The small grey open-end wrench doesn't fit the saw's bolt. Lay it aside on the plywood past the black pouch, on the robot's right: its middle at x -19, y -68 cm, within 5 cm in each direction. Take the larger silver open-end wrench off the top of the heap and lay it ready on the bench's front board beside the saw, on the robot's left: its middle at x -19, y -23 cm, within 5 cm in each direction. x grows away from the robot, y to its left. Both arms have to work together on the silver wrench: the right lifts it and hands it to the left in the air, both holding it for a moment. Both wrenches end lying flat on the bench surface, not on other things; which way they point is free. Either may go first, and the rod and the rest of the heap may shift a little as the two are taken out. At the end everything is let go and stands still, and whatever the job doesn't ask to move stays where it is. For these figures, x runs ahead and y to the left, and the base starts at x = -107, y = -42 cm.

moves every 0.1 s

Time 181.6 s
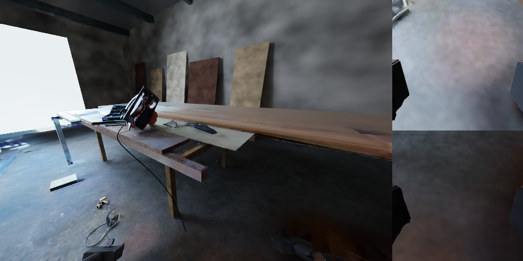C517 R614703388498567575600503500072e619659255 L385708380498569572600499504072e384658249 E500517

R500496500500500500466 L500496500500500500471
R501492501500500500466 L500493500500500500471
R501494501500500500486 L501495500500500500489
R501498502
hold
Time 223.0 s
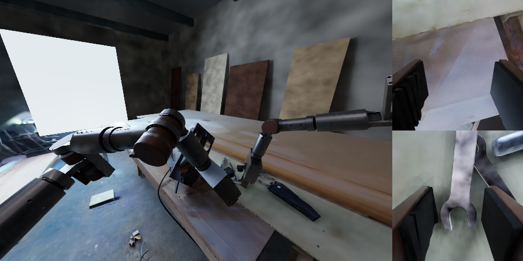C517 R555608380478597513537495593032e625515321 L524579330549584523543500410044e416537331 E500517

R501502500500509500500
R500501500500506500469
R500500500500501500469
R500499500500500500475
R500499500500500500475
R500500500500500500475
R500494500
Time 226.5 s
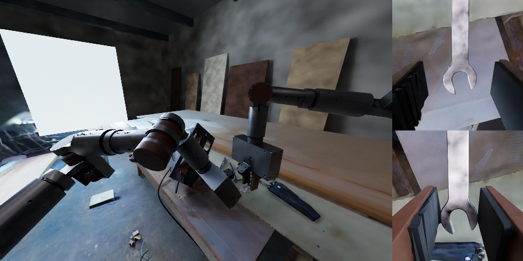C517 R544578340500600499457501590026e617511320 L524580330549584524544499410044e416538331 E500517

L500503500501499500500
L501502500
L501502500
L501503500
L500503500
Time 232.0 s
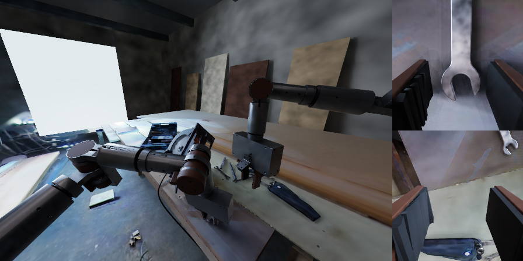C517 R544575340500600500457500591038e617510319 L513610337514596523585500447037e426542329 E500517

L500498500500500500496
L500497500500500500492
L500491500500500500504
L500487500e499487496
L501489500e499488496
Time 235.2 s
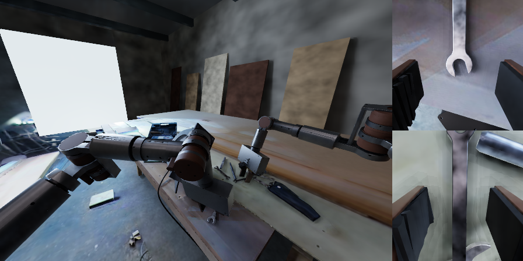C517 R559609389474596493473500596038e626542335 L512601335514596522585500447051e425536327 E500517

R500502500
R500501500500500500462
R500500500500500500462
R501500500500500500481
R501500500500500500481
R500500500500500500481
R501497495
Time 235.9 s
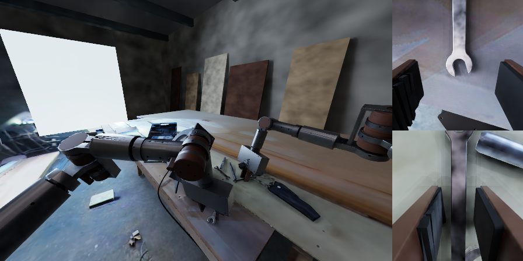C517 R558609389474596493473499596020e627542334 L512601335514596522585500447051e425536327 E500517

R503494490
R504491490
R503489490
R502491493
R502491495
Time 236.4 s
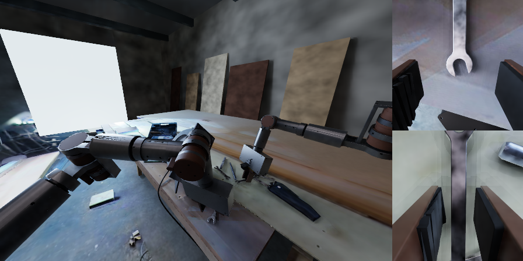C517 R560607384474596493473499596020e630540333 L512601335514596522585500447051e425536327 E500517

R502489494
R502488495
R502488496
R501487495
R501487495
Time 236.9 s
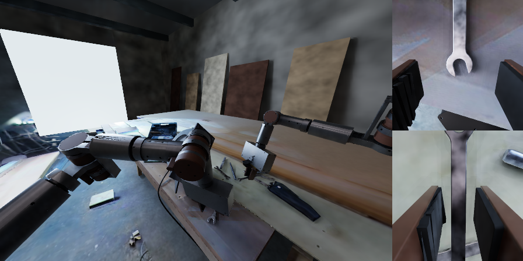C517 R561601381475597493473500596020e632537331 L512601335514596522585500447051e425536327 E500517

R501492498
R500497500
hold
hold
R506497500501501499490e503496498
R521489499502505497490e514488490
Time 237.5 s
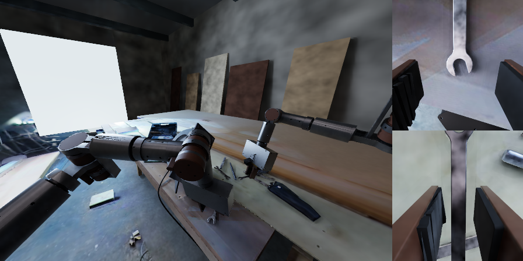C517 R563598381476597495475499597020e635534329 L512601335514596522585500447051e425536327 E500517

R540479496504510495490e527479480
R558471490505515494490e541472468
R572469483506519494490e552471456
R580471473506523494490e559475445
R582478462505525496490e562483436
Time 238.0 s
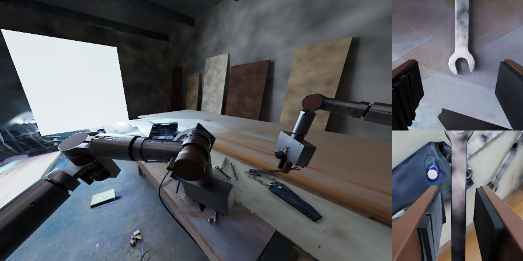C517 R593587373486599508504493600020e655523312 L512601335514596522585500447051e425536327 E500517

R577488453504525499490e563495430
R568500445503525502490e561509428
R554512441502523505490e556522431
R537522442500520507490e548533438
R520528447499516508490e538540449
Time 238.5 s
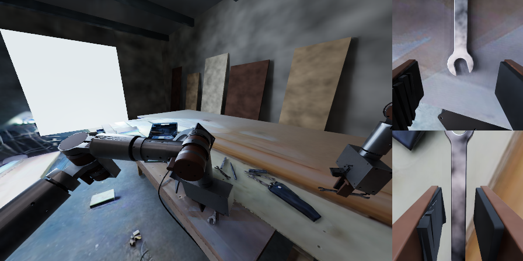C517 R626592341488598515550493587020e686530276 L512601335514596522585500447051e425536327 E500517

R507530453499512508490e529542461
R499526462499509508490e522540470
R495520473499506506490e514532481
R495511485500503503490e507519491
R498504494e503507496
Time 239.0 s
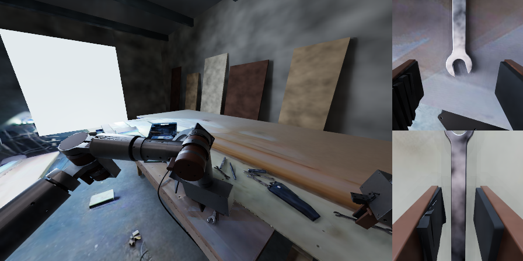C516 R626599329481597515560499580020e695543266 L511598337514596522585500447051e424533329 E500517

hold
hold
hold
hold
R500502500
R499505501499501501490
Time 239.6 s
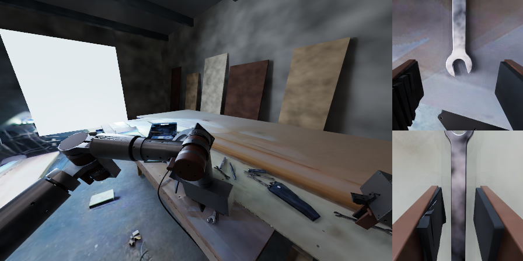C516 R625600329480597516561499580020e695543266 L511598337514596522585500447051e424533329 E500517

R499507500
R500507500
R500508500
R500511500
R500509500
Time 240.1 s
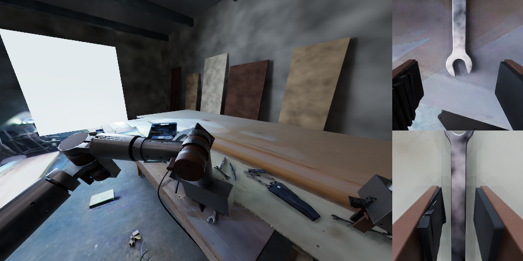C516 R625604329480597516561500579020e695545265 L511598337514596522585500447051e424533329 E500517

R500506499
R500503499500500500507
R500502500
R500501500500500500514
R500499500
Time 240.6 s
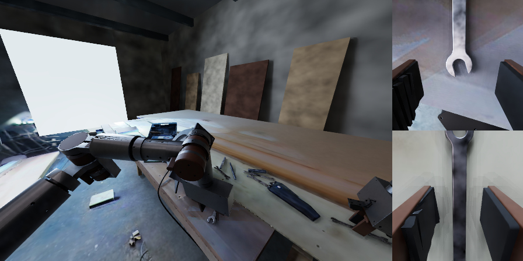C516 R625605329480597516561500579032e695546265 L511598337514596522585500447051e424533329 E500517

R500497500500500500496
R500497500500500500492
R500492500500500500504
R500487500
R500489501
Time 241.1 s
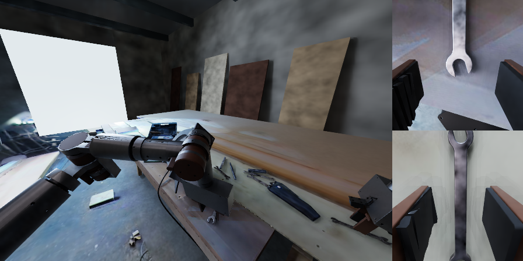C516 R625603329479597515561501579033e695545265 L511598337514596522585500447051e424533329 E500517

R502489500501500500517
R503487498500500500517
R503486498500500500505
R504487497
R502492499
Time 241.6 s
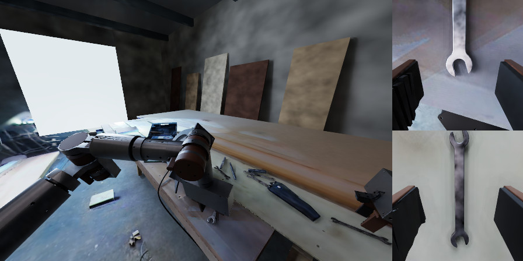C517 R628600326480597515562501579050e696547263 L512601335514596522585500447051e425536327 E500517

R500497500
hold
hold
hold
hold
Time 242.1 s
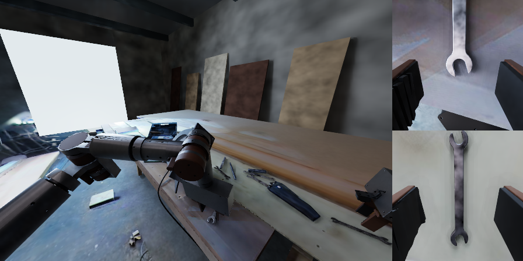C517 R628599326480597515562500579050e696547263 L512601335514596522585500447051e425536327 E500517

hold
hold
hold
hold
hold
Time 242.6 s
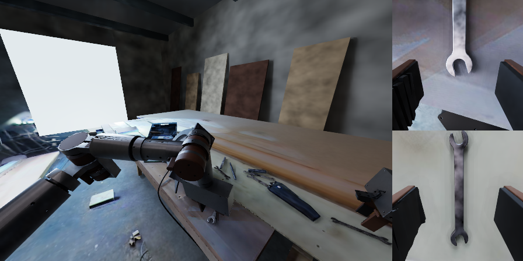C517 R628599326480597515562500579050e696547263 L512601335514596522585500447051e425536327 E500517

hold
hold
hold
hold
hold
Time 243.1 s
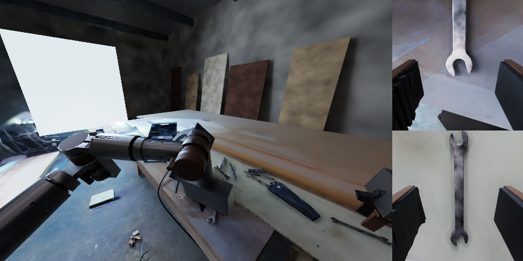C517 R628599326480597516562500579050e696547262 L512601335514596522585500447051e425536327 E500517

done
